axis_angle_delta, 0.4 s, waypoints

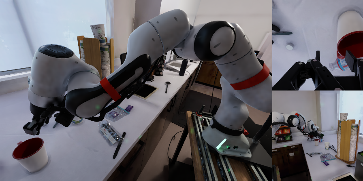R 770 356 157, 44 6 -90, -30 95 -8, 51. Camera 345 552 520, 23 -85 -47, -95 -30 8

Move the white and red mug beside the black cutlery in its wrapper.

position: -3.2 8.4 -2.1; rotation: 0.31 -0.94 0.13 3.1; gripper: 5.1
